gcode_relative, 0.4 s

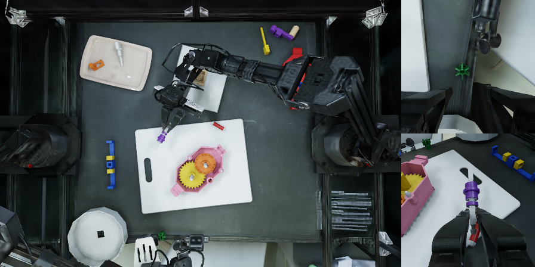R 49 87 67, -84 42 -33, 46 89 -4, 7. L -306 126 67, -1 -1 -100, -99 -15 1, 48. Camera 15 -8 701, 3 -1 -100, 0 -100 1

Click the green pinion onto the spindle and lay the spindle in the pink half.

T1 G91 G1 X0.0 Y0.0 Z0.0 A0.0 B0.0 C0.0 S0.0
T2 G91 G1 X4.0 Y-11.2 Z-16.2 A0.0 B0.0 C0.0 S48.5
